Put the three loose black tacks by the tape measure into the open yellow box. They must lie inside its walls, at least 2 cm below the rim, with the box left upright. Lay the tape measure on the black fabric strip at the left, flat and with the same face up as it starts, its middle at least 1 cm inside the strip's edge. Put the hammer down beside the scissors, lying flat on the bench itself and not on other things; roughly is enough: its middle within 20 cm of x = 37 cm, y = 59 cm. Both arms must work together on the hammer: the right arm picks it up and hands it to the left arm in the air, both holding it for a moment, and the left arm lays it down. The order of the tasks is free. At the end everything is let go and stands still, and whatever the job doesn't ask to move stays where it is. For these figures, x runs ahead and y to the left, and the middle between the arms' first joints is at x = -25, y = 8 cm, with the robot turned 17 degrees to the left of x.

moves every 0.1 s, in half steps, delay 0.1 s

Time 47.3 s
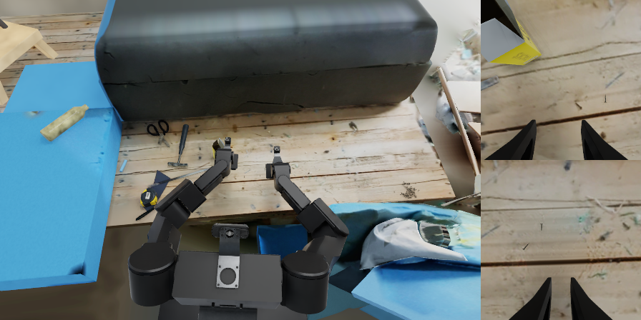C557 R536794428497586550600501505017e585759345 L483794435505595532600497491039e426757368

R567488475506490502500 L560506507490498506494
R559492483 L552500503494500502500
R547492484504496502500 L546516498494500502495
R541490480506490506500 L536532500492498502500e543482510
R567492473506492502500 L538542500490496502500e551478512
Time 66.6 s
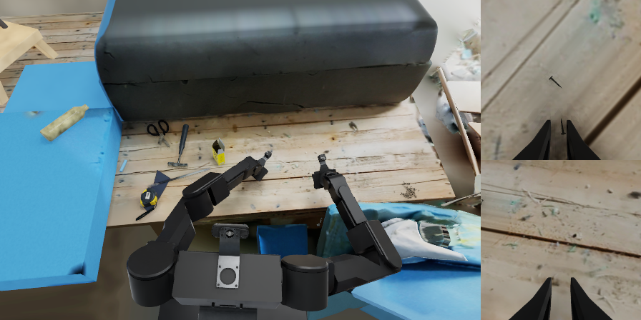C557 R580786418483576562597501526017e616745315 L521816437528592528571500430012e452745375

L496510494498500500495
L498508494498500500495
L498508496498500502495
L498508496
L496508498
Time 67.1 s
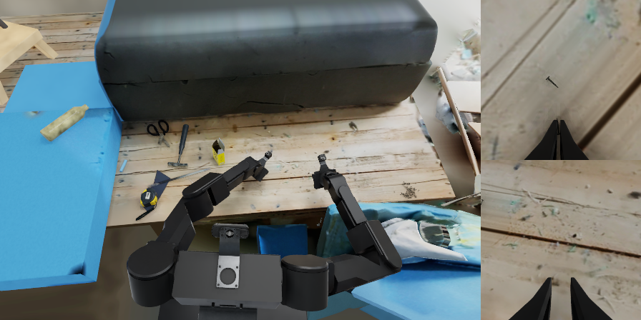C557 R580786418483576562597501526017e616745315 L521816436529592528571500429002e452745375

L496508498
L496498498498500500506
L496488498
L498470498
L502452502
L499456512
L499468514
L499474516
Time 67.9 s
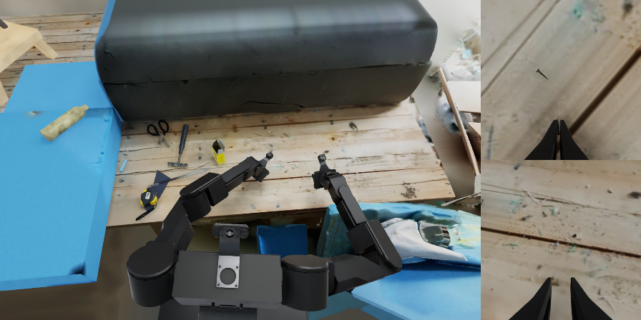C557 R580786418483576562597501526017e616745315 L522814433528593526570499428002e450746375

L499476516
L497478516
L497478516
L497478516
L498484510
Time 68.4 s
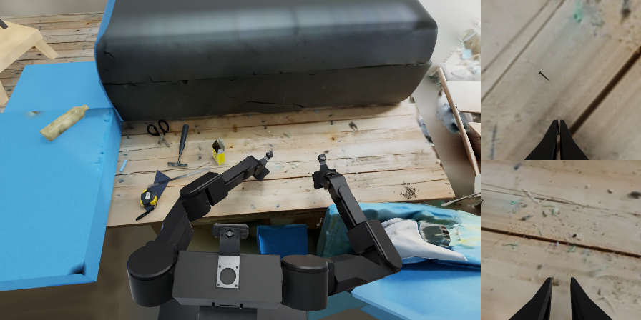C557 R580786418483576562597501526017e616745315 L521811435528592527570499428002e450745375

L500494504
hold
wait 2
L488486505
L479470511
L457436526502498500500
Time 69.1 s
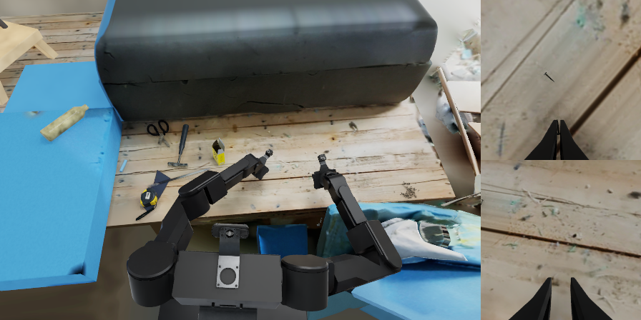C557 R580786418483576562597501526017e616745315 L520809435528592526570499428002e446743376

L442408537502496500500
L438392541504496500500
L440394539
L442402535
L434410537502498500500
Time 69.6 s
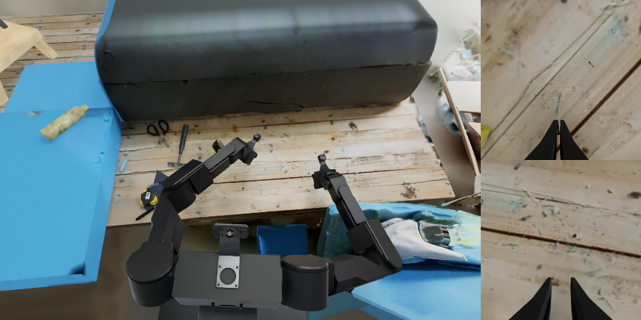C557 R580786418483576562597501526017e616745315 L505789443526593526572499431002e434736379

L430434539
L434456537
L437474531500496500500
L455488522498494502500
L447496527498494502500
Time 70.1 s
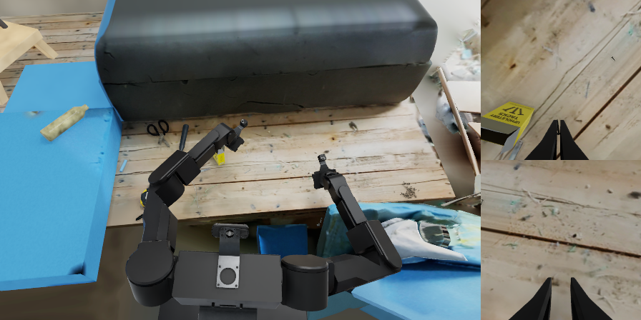C557 R580786418483576562597501526017e616745315 L489776451525593527574500432003e424728381

L443502531
L424506540500492502500
L435504531500490502500
L443514527498494502500
L457520524
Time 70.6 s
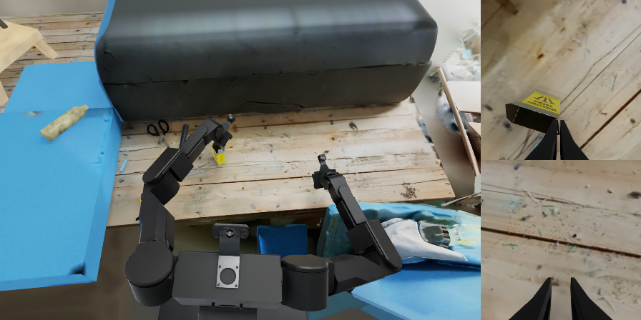C557 R580786418483576562597501526017e616745315 L477777457525593527574500433003e420725381

L451522526498492502500
L463518520498494502500
L479522511
L484524509
L490526504
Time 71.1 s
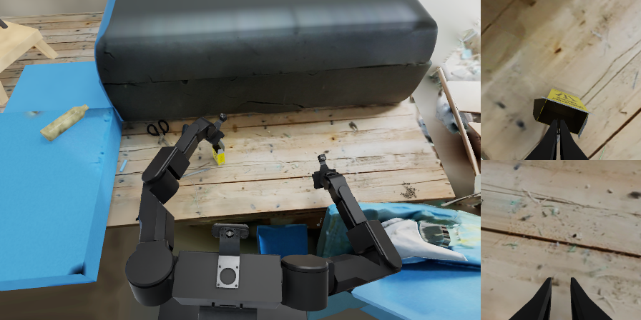C557 R580786418483576562597501526017e616745315 L469781462525593528576499435003e420724381

L496526500
L502524498
L506520498
L508524496
L508526496
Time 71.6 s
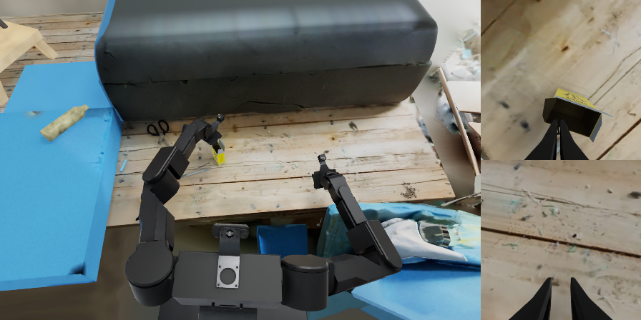C557 R580786418483576562597501526017e616745315 L467784463525593528577499436003e421724381

L510528494
L510526492
L510522492
L510518492
L510518492
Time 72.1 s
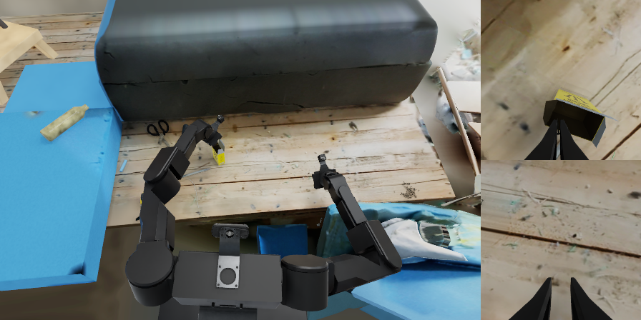C557 R580786418483576562597501526017e616745315 L466785463525593528577499436003e422725381

L510516492
L512516491
L510514494
L506508496
hold
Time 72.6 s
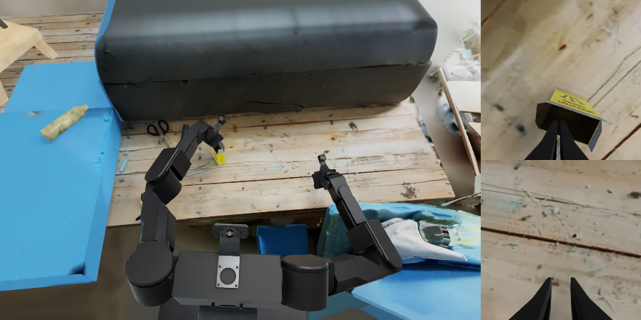C557 R580786418483576562597501526017e616745315 L468787462524593527576499435003e422726381

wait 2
L496504500
L496508498
L494518498
L494524496
L492528496
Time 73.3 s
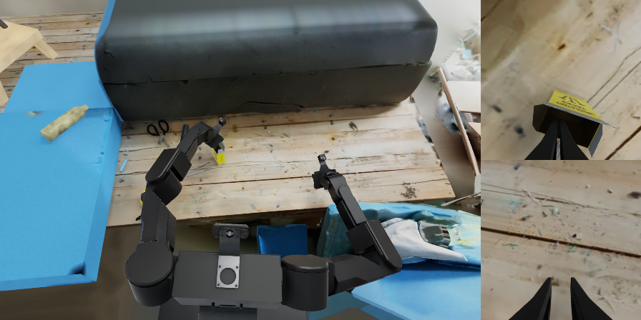C557 R580786418483576562597501526017e616745315 L468789462524593528576499435003e423726381

L496526498
L498524500
L504520500
L506516498
L502512498
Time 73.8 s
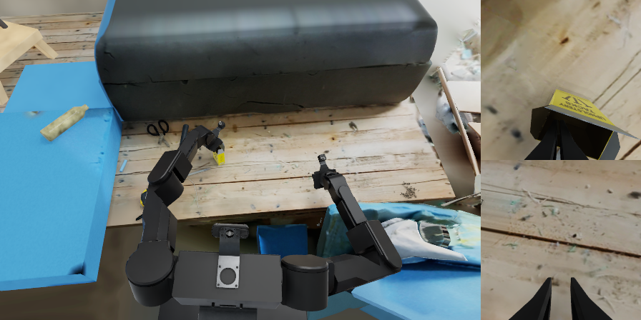C557 R580786418483576562597501526017e616745315 L467794462524593528576499435003e424728381

L502506500
L500506500
L500504498500498500514
L498504498500498500509
L500504496498500500505
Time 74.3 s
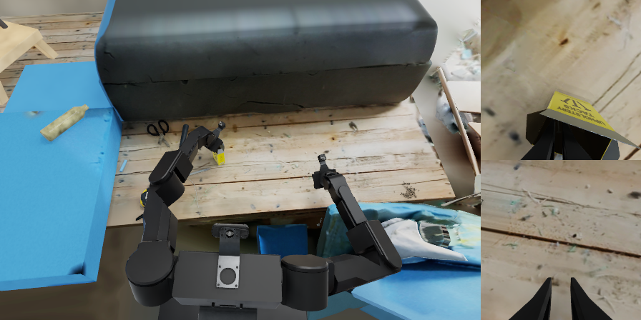C557 R580786418483576562597501526017e616745315 L468795462524593528577499436012e425728381

L500504498
L496504498
L496502500
L496496498
L494490496
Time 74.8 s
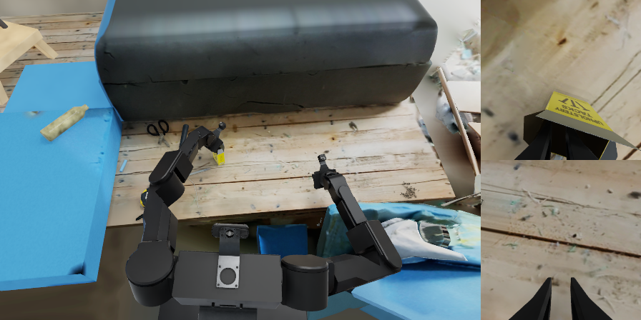C557 R580786418483576562597501526017e616745315 L467795462524593527576499436012e423728381

L494470490
L493452486
L493432484506502496500
L501418480508502494500
L541440470514504489500
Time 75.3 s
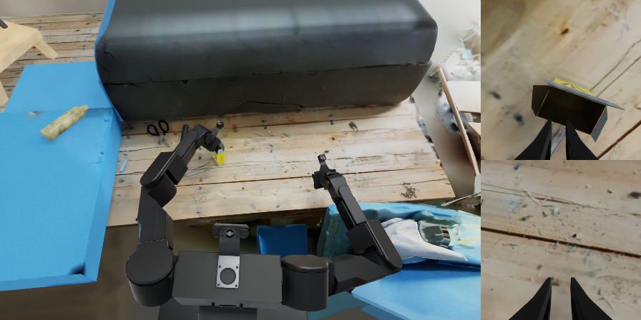C557 R580786418483576562597501526017e616745315 L465788458521594526578500437012e417729379

L570466467517504487500
L570490465512508489500
L567498469512506489500e505542488
L569494481515500489500e515542489
L591502472513502485500
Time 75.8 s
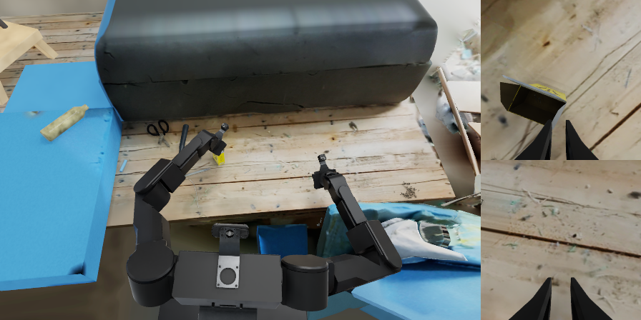C557 R580786418483576562597501526017e616745315 L474785452526589536580501439012e411736375

L577498476510508492500
L573496480510506490500
L568498491514500489500
L579510482514500489500
L571504481510504492500
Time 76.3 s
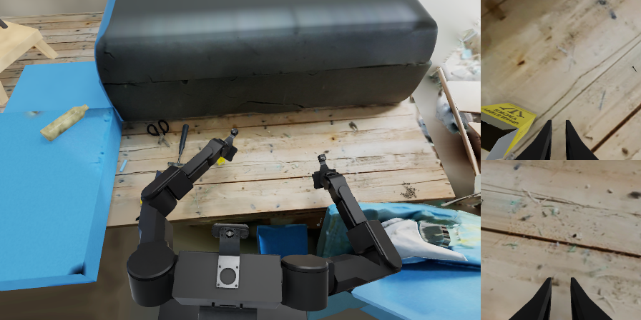C557 R580786418483576562597501526017e616745315 L488788449532583545581501441012e416743374

L571500487510506492507
L568498501514500491507
L582508496512500491505
L568510489506504494500
L560512495506502494507e546520494
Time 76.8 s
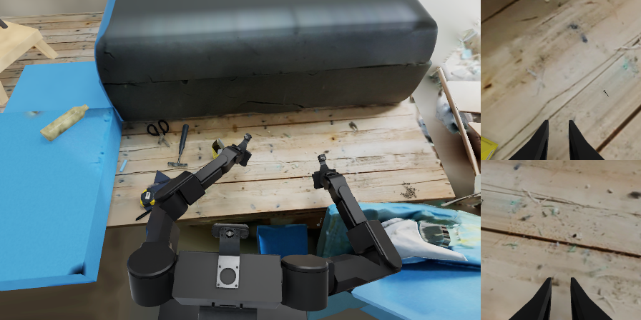C557 R580786418483576562597501526017e616745315 L508791446539576551580499440018e428749373

L559508509512498491507e552518494
L568520507508494490500
L556508499506500494500
L550518500506500494500
L544534506508498496500
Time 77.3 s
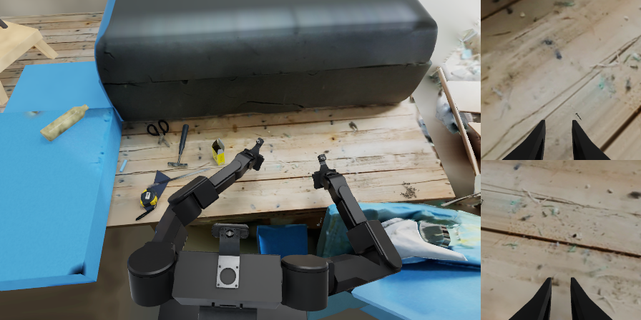C557 R580786418483576562597501526017e616745315 L521793447544568558581499441024e440753372

L536554502504496498500
L536552492500500498505
L522542495500502500505
L504536504
L500532504
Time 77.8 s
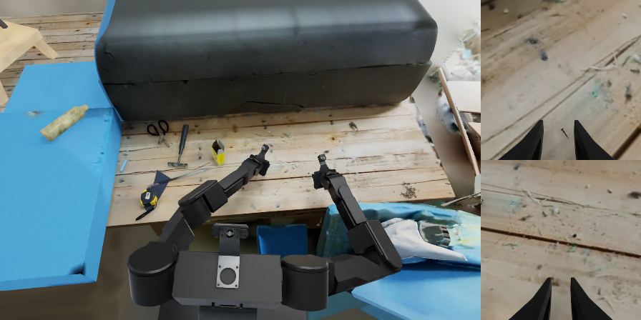C557 R580786418483576562597501526017e616745315 L526805447544567560582499442027e448754370

L508526500
L512514497
L510508500
L508506500
L508508502
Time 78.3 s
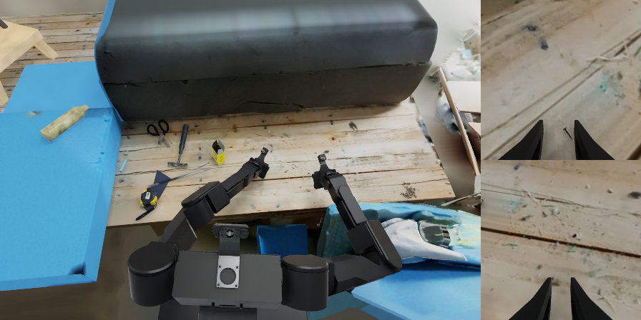C557 R580786418483576562597501526017e616745315 L526811447542568560582499443027e451755369

L510508500
L510510498
L510504500
L508500500
L508494502
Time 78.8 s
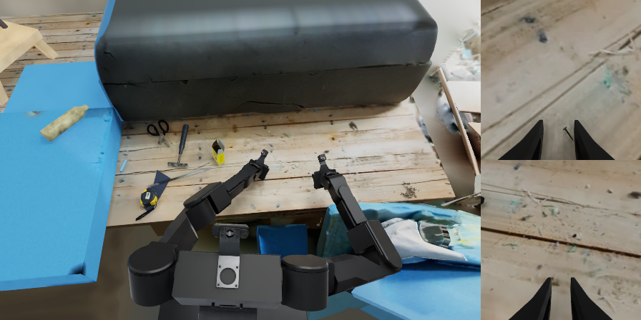C557 R580786418483576562597501526017e616745315 L526815447542568560582499443027e453755369

L510490502
L510490502
L510490502
L508490502
L504492502
L502494502
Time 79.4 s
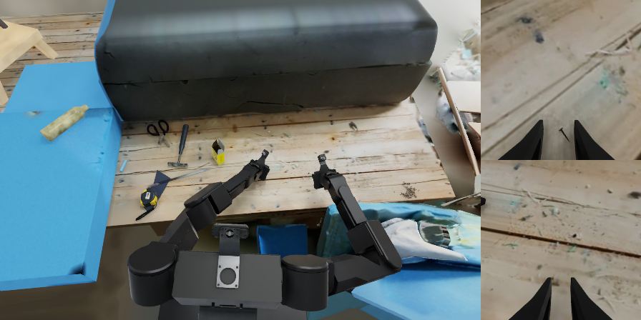C557 R580786418483576562597501526017e616745315 L527814447543568560582499442027e453755369

L500496502e498490506
L500496502
L496492506
L496490508
L498494504
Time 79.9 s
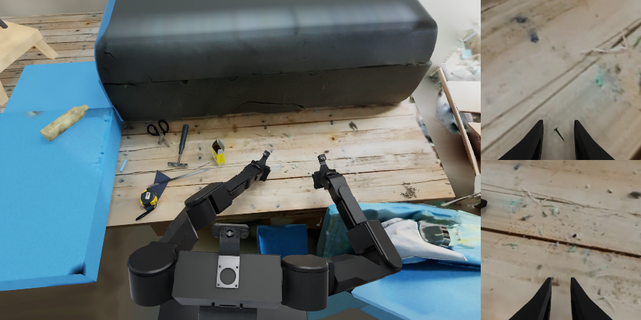C557 R580786418483576562597501526017e616745315 L528814446543568560581500441027e454754369

hold
hold
hold
hold
hold
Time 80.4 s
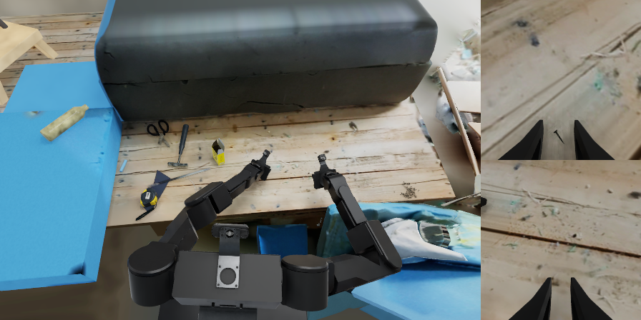C557 R580786418483576562597501526017e616745315 L528814446544567560581499442027e454754370

L498506498
L498514496
L496518496
L494522496
L492524496
L492526494
